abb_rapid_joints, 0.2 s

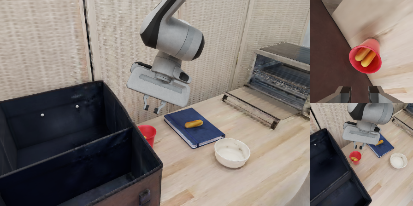R joints 1 16 9 -131 43 128 54, 465 172 162, -24 54 -81, -56 -76 -34, 21. Camera -78 520 556, 72 -48 -50, -55 -84 2
MoveAbsJ [1.4,15.5,9.4,-130.6,42.8,127.6,54.2], vmax, fine, tool0;
g_MoveTo 21.0;

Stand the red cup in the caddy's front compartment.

MoveAbsJ [2.6,14.5,9.4,-132.5,38.9,132.4,49.6], vmax, fine, tool0;
g_MoveTo 21.5;
